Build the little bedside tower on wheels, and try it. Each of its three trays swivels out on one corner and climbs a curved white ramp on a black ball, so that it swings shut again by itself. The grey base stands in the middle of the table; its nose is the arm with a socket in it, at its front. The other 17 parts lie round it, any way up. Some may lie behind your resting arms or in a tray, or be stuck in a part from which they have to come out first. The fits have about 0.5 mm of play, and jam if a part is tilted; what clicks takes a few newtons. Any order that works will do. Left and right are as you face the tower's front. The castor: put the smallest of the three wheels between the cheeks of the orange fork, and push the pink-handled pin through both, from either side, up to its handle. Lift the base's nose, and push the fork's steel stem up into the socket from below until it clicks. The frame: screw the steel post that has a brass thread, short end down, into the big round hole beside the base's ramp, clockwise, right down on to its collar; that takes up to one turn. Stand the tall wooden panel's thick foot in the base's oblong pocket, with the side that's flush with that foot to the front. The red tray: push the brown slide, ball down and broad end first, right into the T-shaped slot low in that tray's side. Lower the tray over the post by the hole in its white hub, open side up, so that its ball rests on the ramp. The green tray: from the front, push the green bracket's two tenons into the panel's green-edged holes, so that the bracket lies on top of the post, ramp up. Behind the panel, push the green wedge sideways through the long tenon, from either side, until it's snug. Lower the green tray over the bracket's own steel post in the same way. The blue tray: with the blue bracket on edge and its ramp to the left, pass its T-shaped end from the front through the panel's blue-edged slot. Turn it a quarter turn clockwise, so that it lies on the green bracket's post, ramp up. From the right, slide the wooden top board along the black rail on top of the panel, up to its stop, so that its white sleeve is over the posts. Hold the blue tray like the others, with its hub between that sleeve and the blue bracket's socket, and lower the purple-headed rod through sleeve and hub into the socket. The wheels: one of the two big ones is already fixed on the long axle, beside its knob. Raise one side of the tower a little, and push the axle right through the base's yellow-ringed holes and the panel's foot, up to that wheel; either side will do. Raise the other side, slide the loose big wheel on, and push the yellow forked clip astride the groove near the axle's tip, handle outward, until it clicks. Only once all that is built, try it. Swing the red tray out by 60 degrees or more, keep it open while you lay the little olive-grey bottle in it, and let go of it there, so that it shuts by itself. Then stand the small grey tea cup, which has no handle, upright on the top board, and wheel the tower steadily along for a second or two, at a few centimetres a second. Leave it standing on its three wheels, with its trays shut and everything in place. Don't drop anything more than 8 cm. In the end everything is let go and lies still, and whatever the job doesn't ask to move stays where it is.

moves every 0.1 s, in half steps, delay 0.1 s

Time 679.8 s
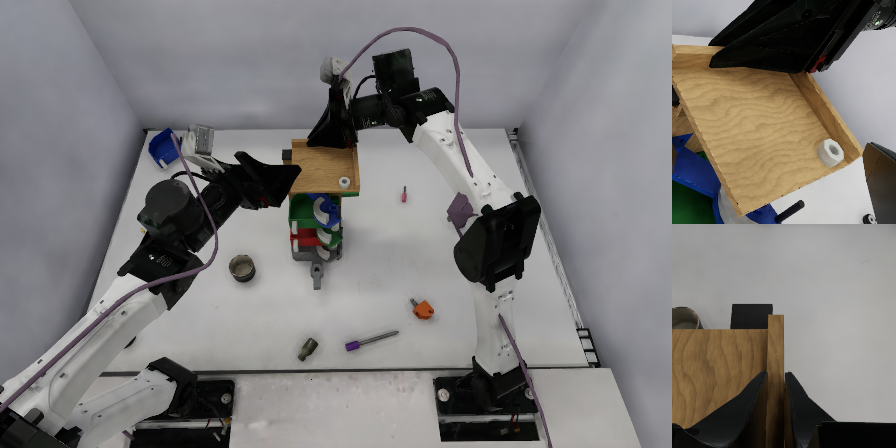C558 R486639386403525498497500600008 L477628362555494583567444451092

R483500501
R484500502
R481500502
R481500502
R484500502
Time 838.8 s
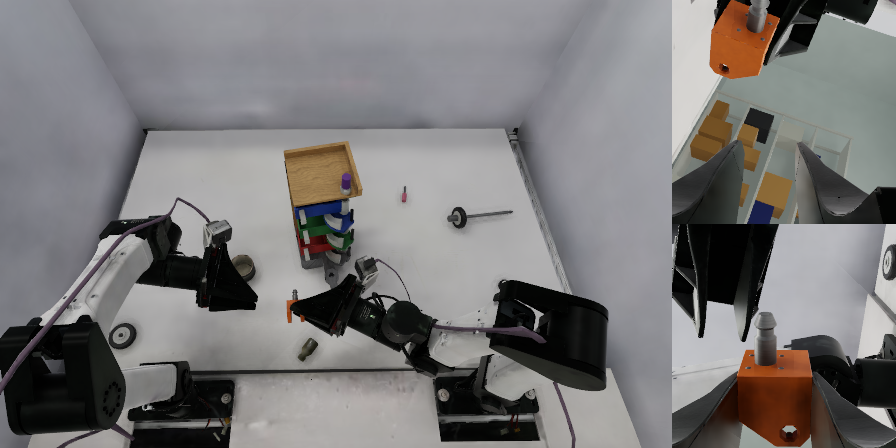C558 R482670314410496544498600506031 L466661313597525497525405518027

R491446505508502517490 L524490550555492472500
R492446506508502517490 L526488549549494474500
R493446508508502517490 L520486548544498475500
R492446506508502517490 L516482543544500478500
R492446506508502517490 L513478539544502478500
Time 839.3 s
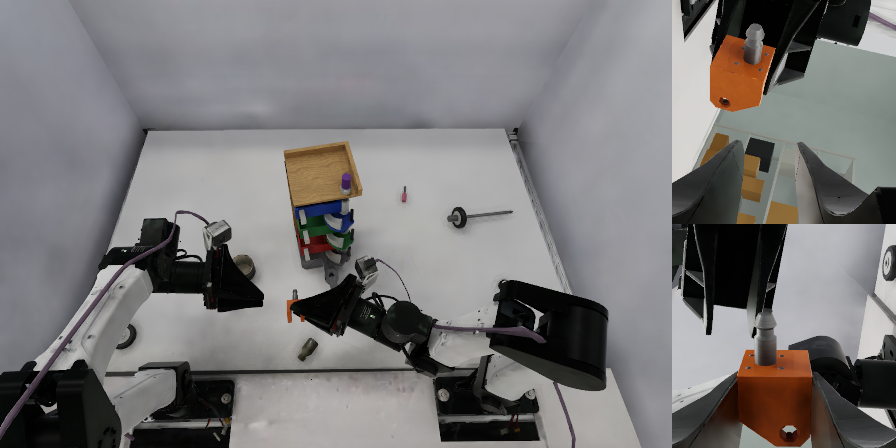C558 R482670314411496544498600506031 L469663315598520506519403514027

R491446505508500517490 L510474535545506480500
R492446506508502517490 L506470531545508482500
R492446506508502517490 L505472526545508482500
R491446505508500517490 L504474525543508484500
R492446506508502517490 L505476522544510485500
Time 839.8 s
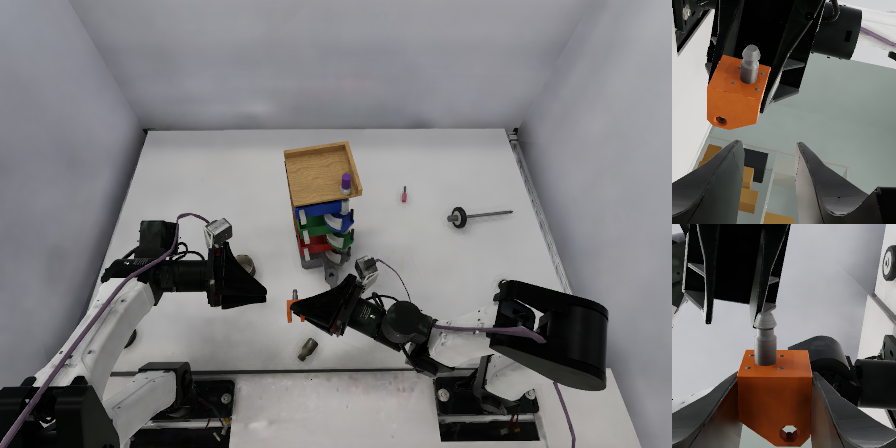C558 R482670314411496544498600506031 L470663317598518508516402514027

R492446506508502517490 L504476518544510485500
R491446505508500517490 L504476518544510485500
R492448506508502517490 L504476518544510485500
R491446505508500517490 L504476518544510485500
R491446505508500517490 L504476518546510487500
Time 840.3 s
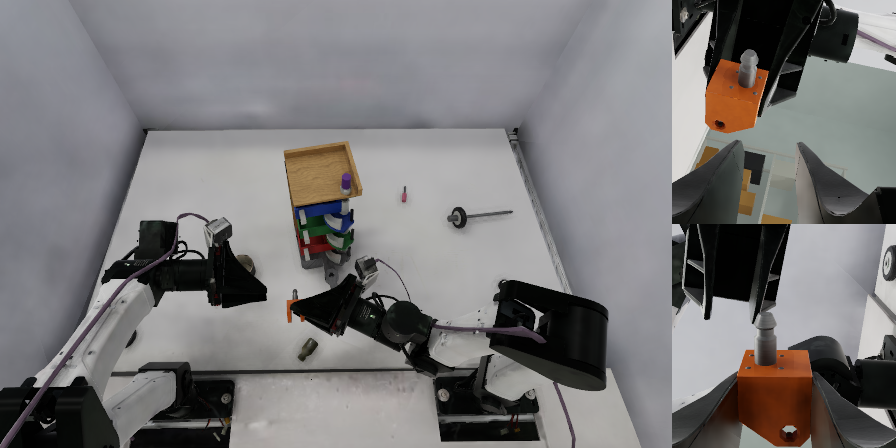C558 R482670314411495544498600506031 L470663318598517509516402514027

R491448505508500517490 L504478518546510487500
R491448505508500517490 L504478518546510487500
R490448503508500517490 L504478518546510487500
R491448502508500517490 L504478518546510487500
R490448503508500517490 L504478518546510487500
R491448505508500517490 L504478518544510488500
R491448505508500517490 L502482519543508489500
R491448505508500517490 L500488520539506492500
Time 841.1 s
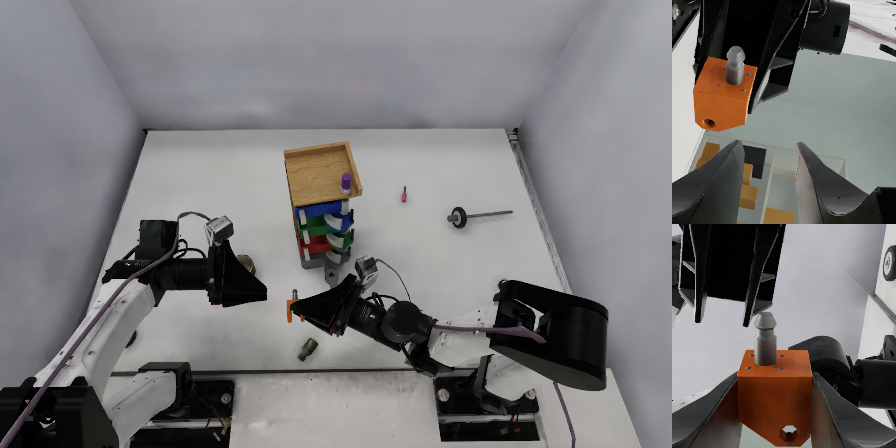C558 R482670314411495544498600506031 L470661317599513507513401511027

R492448503508500517490 L500492523539504495500
R490448503508500517490 L500494523538502496500
R492452503507500515490 L500494523539502497500
R494462502506500511490 L500494523537502499500
R496466501506500511490 L500494523536502497500
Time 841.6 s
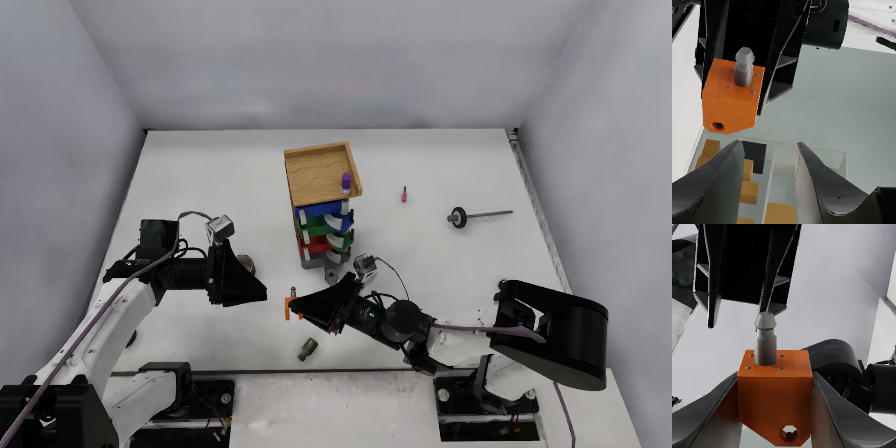C558 R481667314411492544495600508031 L470661317599512506511401510027

R496466501506500511490 L500494523534500498500
R496466501506500511490 L500492523533500497500
R497468502506500511490 L500492523533500497500
R496468501505500509490 L500492523534500498500
R496472501505500509490 L500492523536502497500
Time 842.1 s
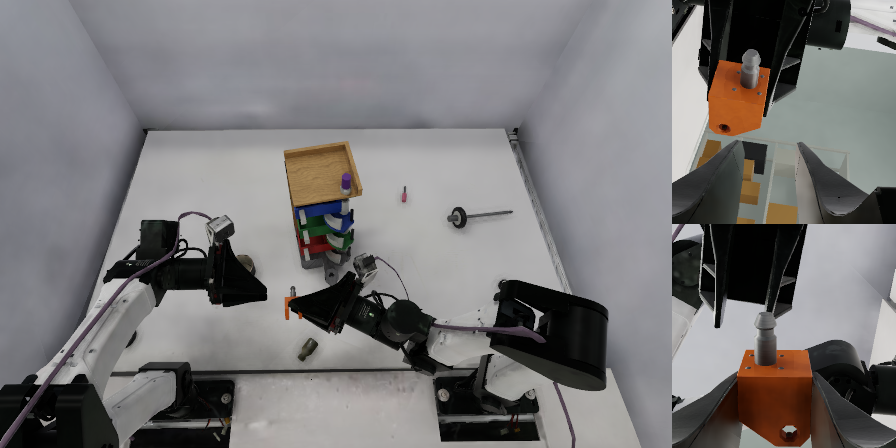C558 R481666314411491544494600508031 L470661317599512506511401510027

R496476501503500508490 L500492523536502497500
R498478501503500508490 L500492523536502497500
R498478501503500508490 L500492523534502498500
R498480501502500506490 L500492523534502498500
R497480500504500505490 L500492523534500498500
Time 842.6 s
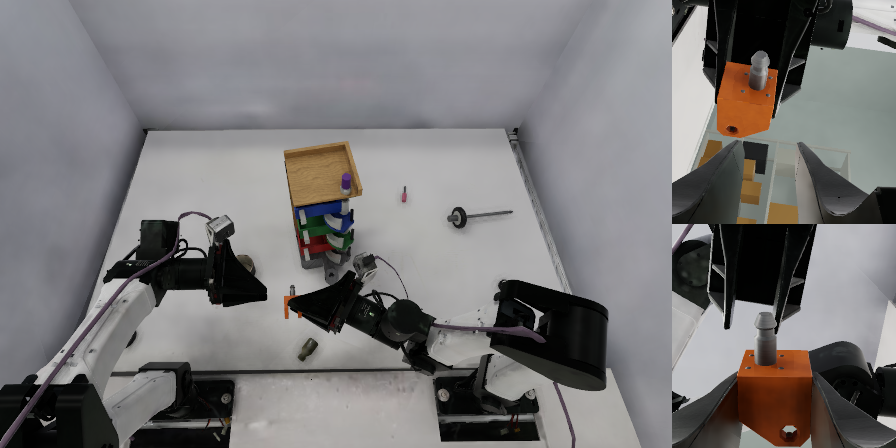C558 R481665314411490544493599509031 L470661317599511506511401509027

R497482500 L500490523534500498500
R497482500 L500488523534500498500
R497482502 L500490523534500498500
R497482502 L500490523534500498500
R497482502 L500490523534500498500
R497482500 L500490523536500497500
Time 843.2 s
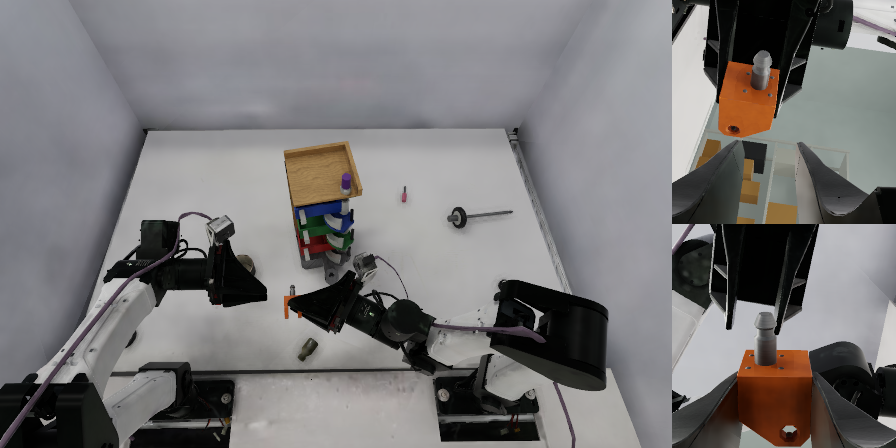C558 R481665314411490544493599509031 L470661317599511506511401510027

R497482500 L500490523536500497500
R497482500 L500492523534502498500
R497482502 L500492520532502498500
R497482502 L500492520532502498500
R497476502 L500490520532502498500
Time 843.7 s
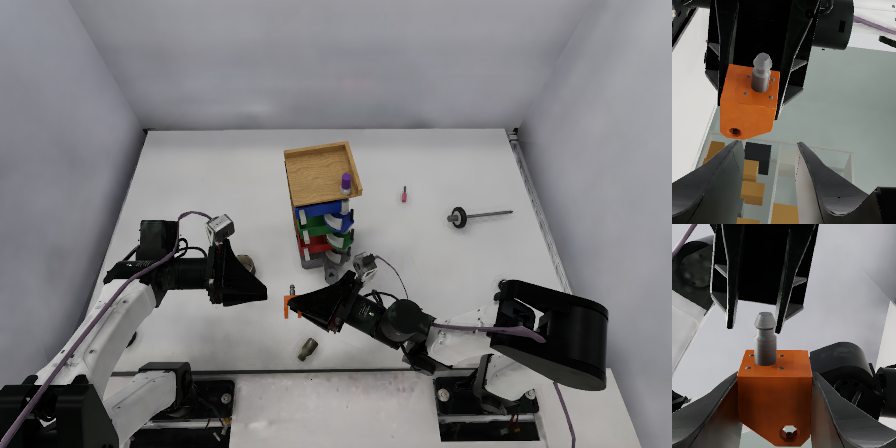C558 R481665314411490544493599509031 L470661318599511506511401508027

R497472502 L499490521532500498500
R497474502 L499490521532500498500
R497484502 L499490521532500498500
R498506501 L500490520532502498500
R498518501 L500490520532502498500
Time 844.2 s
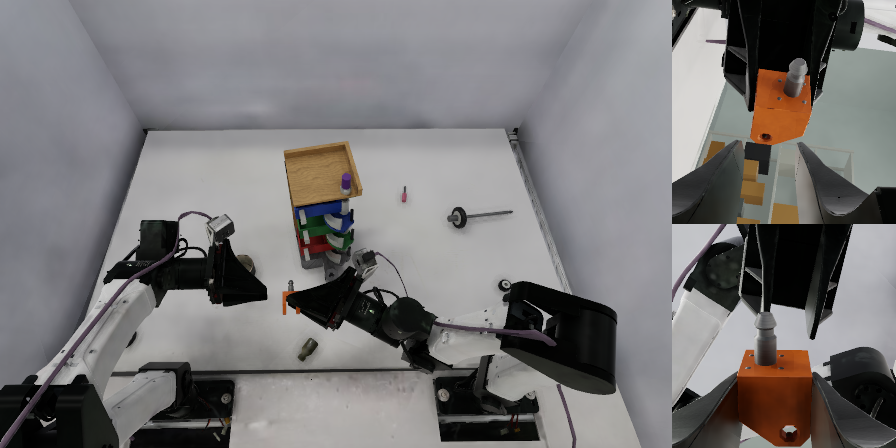C558 R481660314411486544489599510031 L470661318599511506511401508027

R500518500 L500490520532502498500
R500518500 L499490521532500498500
R500516500 L499490521530500499500
R500514500 L499490521530500499500
R500514500 L500490520530500499500
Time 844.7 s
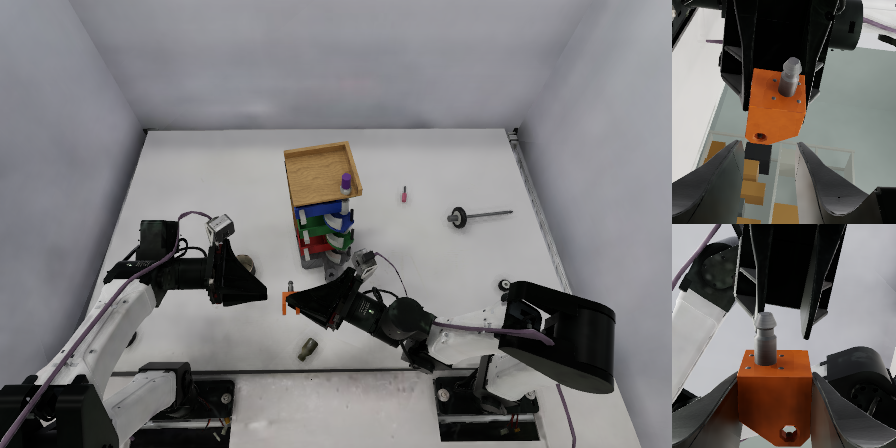C558 R481661314411486544490599510031 L470661317599511506511401508027

R500512500 L499490521532500498500
R502512499 L500490523532500498500
R502512499 L500490523532500498500
R502512499 L500490520532502498500
R502512499 L500492520532500498500
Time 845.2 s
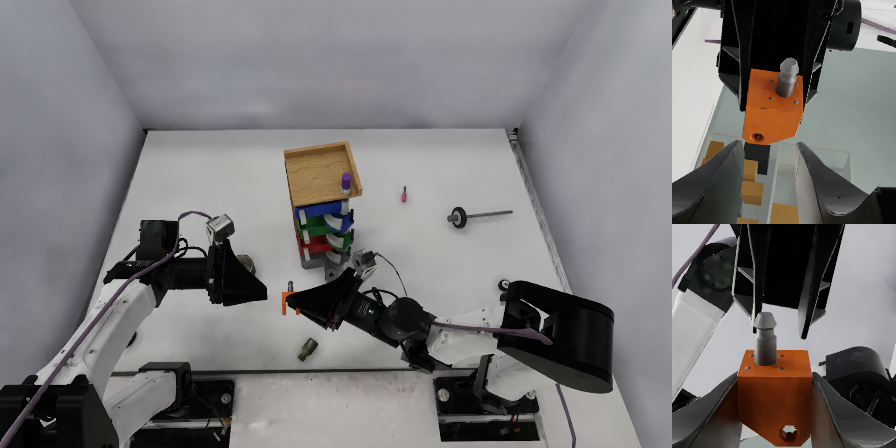C558 R481661314411486544490599510031 L470661318599511506511401508027

R502512499 L500492520532500498500
R502512499 L500492520532500498500
R502510499 L500492520532502498500
R503508500 L500494520530502499500
R503508500 L499494518530502499500
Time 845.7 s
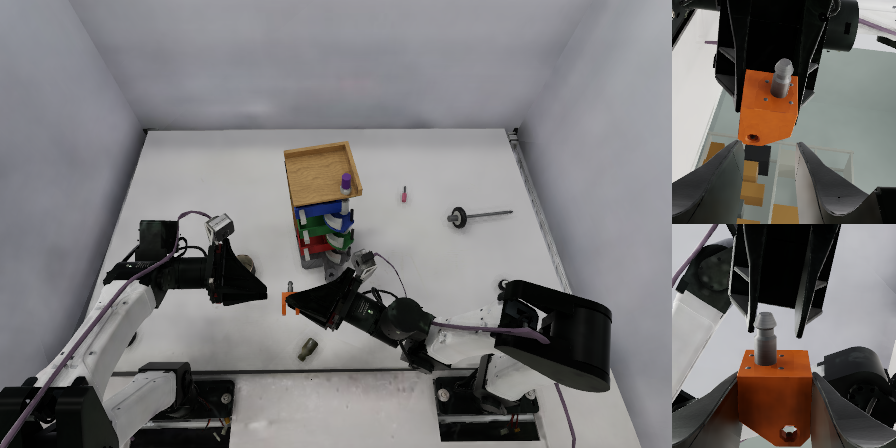C558 R480662314411487544490599510031 L470661318599511506510401507027

R503508500 L500492520530502499500
R502508499 L499490521530500499500
R502508499 L500490523532500498500
R502508499 L500490523532500498500
R502508499 L500490523532500498500
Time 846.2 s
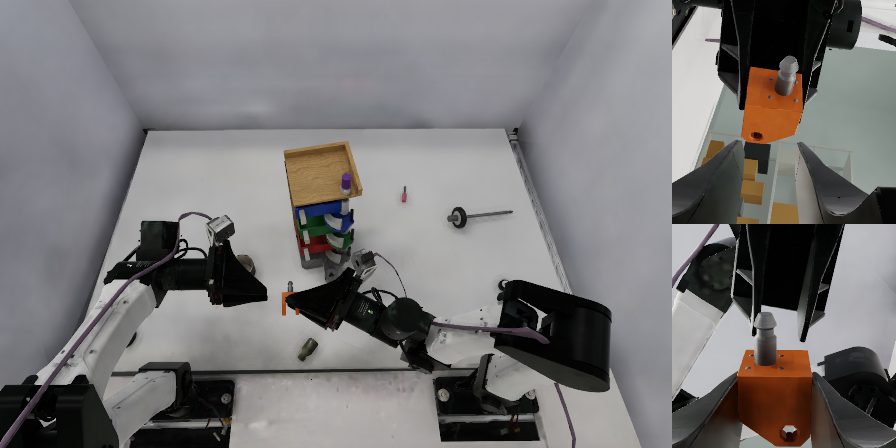C558 R480662314411486544490599510031 L470661317599511506511401508027

R502508499 L500490523532500498500
R503508500 L499490521532500498500
R503508500 L499490521532500498500
R503508500 L500492520532502498500
R502508499 L500492520532502498500
R502508499 L500492520532500498500
R502508499 L500492520532500498500
R502508499 L500492520532500498500
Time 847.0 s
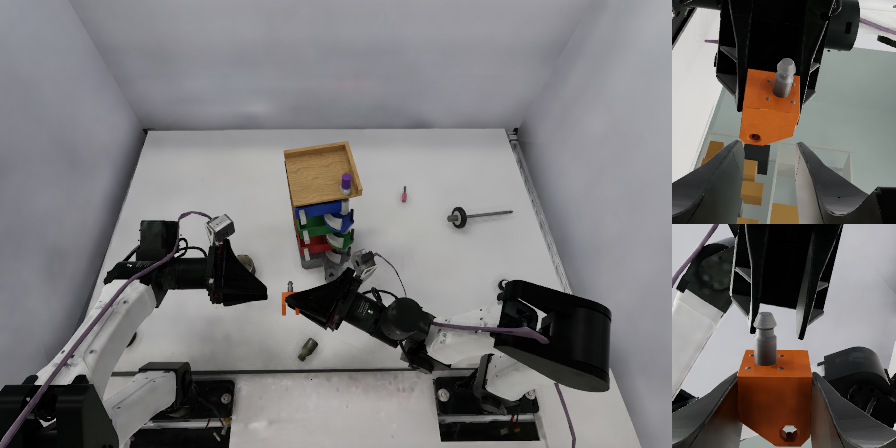C558 R480662314411486544490599510031 L470661318599511506510401508027

R502508499 L500492520532502498500
R503510500 L499492518530502499500
R504512499 L499492518530502499500
R504510499 L500492520530502499500
R504508499 L500488523532500498500
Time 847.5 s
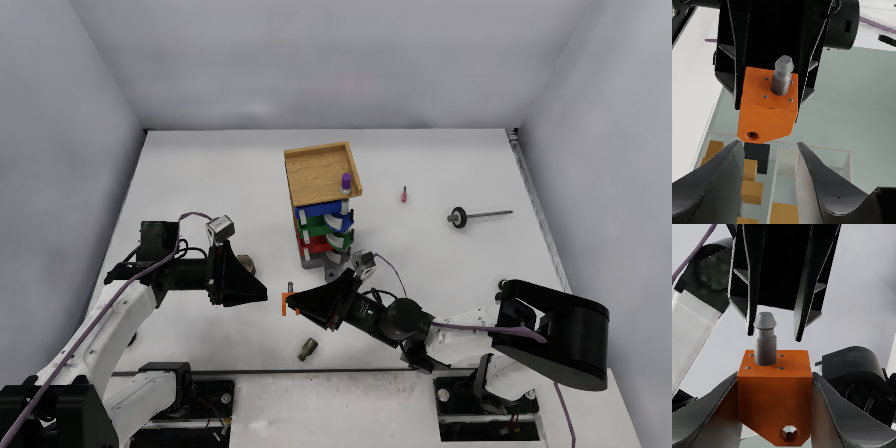C558 R480662314411487544490599510031 L470661317599511506510401508027

R503502500 L499488524533500500500
R502500499 L499488524533500500500
L500488523533500500500
L501488524533500500500
L500488526533500500500
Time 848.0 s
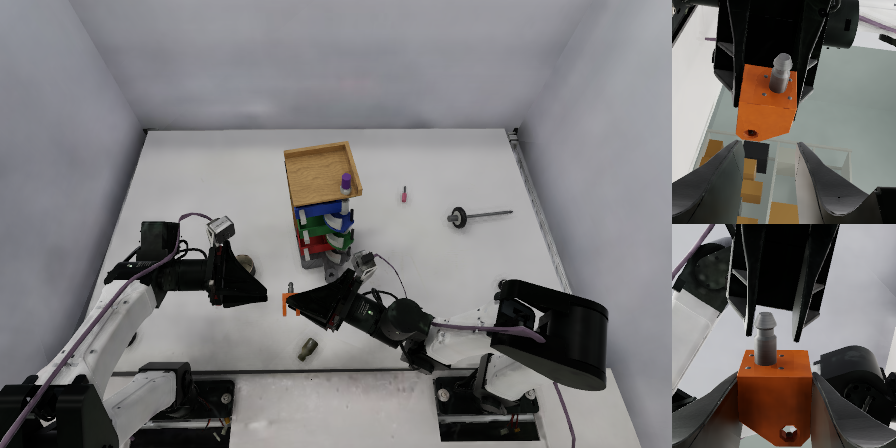C558 R481663314411487544490599510031 L470662317599511506510401508027

L500488526533500500500
L500488526534500498500
L500488526534500498500
L500488526533500500500
L499488524533500500500
L499488524533500500500
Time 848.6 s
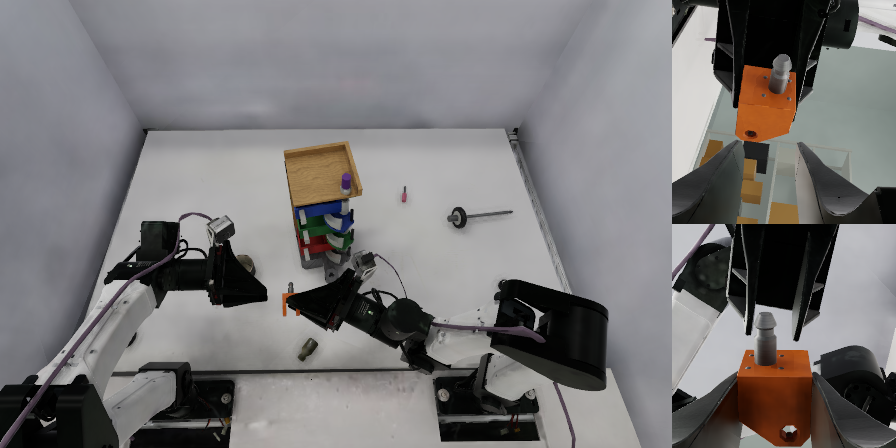C558 R481663314411487544490599510031 L470662317599511506510401508027

L500488523533500500500
L500488526533500500500
L500488526533500500500
L500488526533500500500
L500488526533500500500
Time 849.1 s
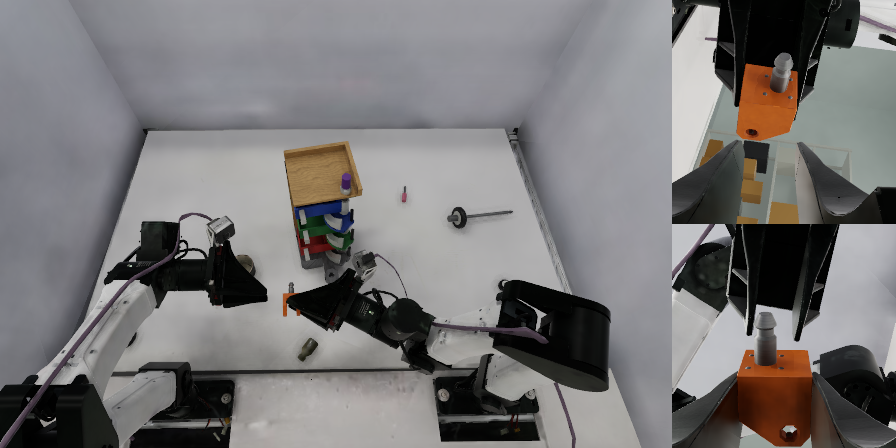C558 R481663314411487544491599510031 L470662317599511506510401508027

L500488526533500500500
L500488526533500500500
L515486532536500497500
L531486536539498497500
L544494534533498497500
L546498535526494497500
L537496540524490499500
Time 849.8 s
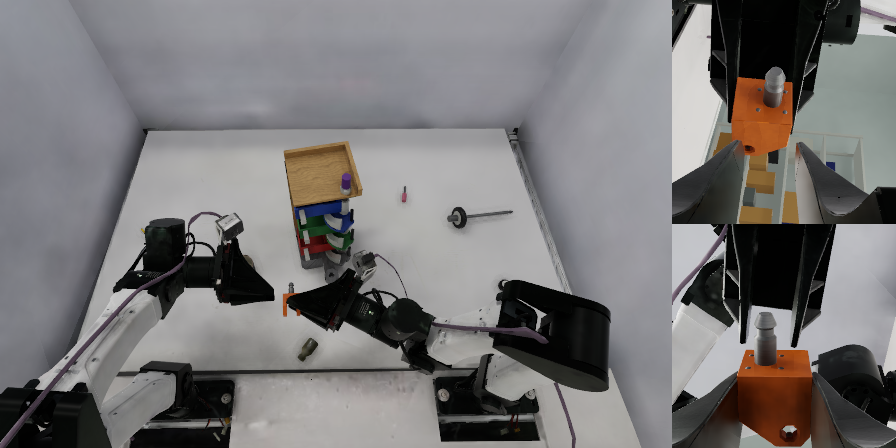C558 R481663314411488544491599510031 L474662317600509502509400503027

L531492542523486497500
L527490540523484497500
L524492534522486498500
R498498497 L526492530522488498500
R493496495 L525492526522490498500
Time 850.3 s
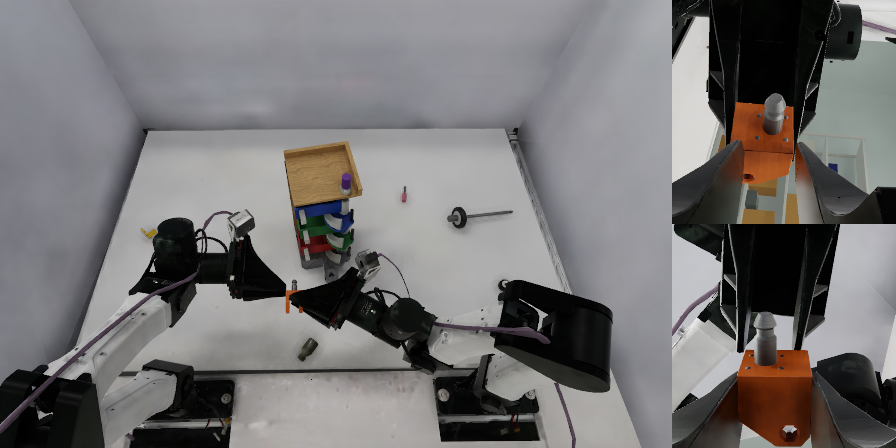C558 R482663316413488547491599510031 L479662320600509503508400502027

R490498490 L522492521522490498500
R486498488500494500490 L518492519522490498500
R484498487500492500490 L514494512520492500491
R483498485500490500490 L512496503519496498491
R482498484500490500490 L513496500519496498493
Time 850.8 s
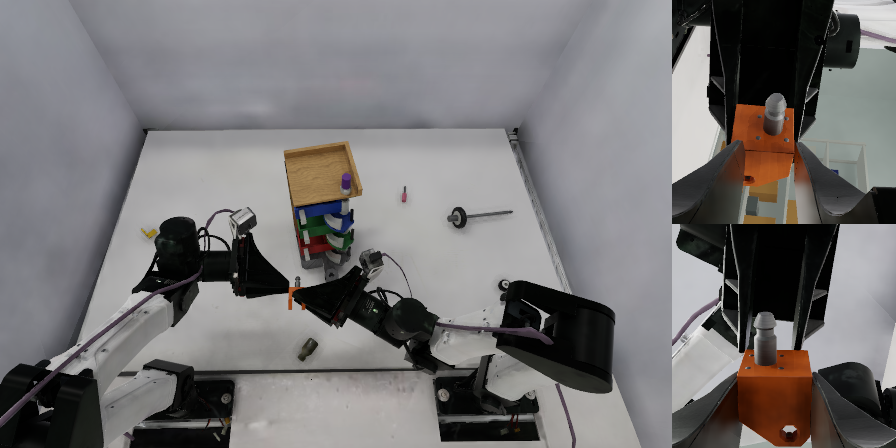C558 R483663317414487549491599510031 L480662321600509504509400502025

R482498484500490500490 L513496500519496498476
R482496484501490502490 L511498501519496498481
R483490485500490503490 L512500503519496498489
R482482486502492506490 L511502504517496499500
R482482486502492506490 L511502504517496499500
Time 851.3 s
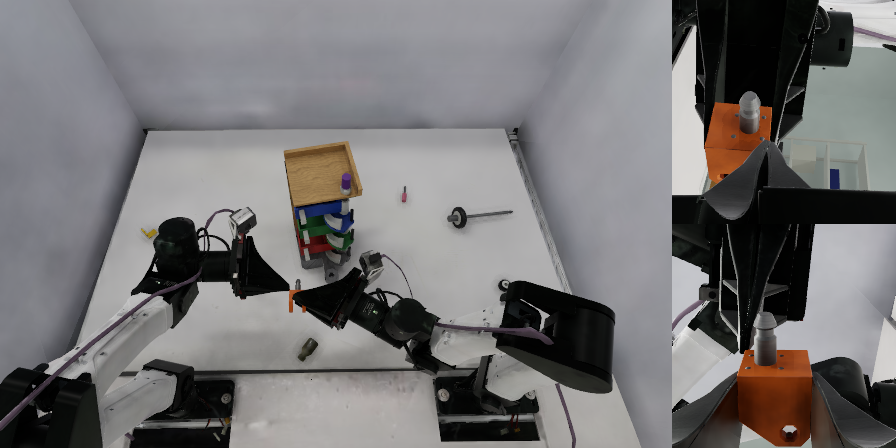C558 R483665317413490549494599509031 L480661320600508504508400501000

R482482486502492506490 L511502504517496499500
R482482486502492506490 L511502504517496499500
R482482486502492506490 L511502504517496499500
R482482486502492506490 L511502504517496499500
R482482486502492506490 L511502504517496499500
R482482486502492506490 L511502504517496499500
R482482486502492506490 L511502504517496499500
R482482486502492506490 L511502504517496499500
R482482486502492506490 L511502504517496499500
R482482486502492506490 L511502504517496499500
R482482486502492506490 L511502504517496499500
R482482486502492506490 L511502504517496499500
R482482486502492506490 L511502504517496499500
R482482486502492506490 L511502504517496499500
R482482486502492506490 L511502504517496499528
R483482488502492506490 L511502504517496499528
R482482486502492506490 L511502504517496499524
R483472485503490510490 L511504507517494499500
R484470487503492510490 L511504507517494499500
